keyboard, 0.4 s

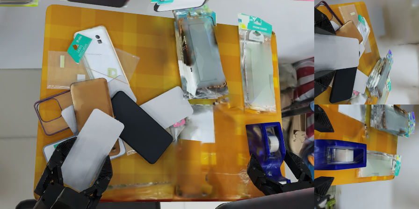R 507 862 87, -9 65 76, 99 0 11, 84. L 88 817 79, 39 48 78, 88 5 -47, 68. Camera 903, 26 94 21, 96 -27 0

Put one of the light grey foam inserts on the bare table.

R> d1 r15 s1 L> d36 f6 s3 k1 e7 j1 x7
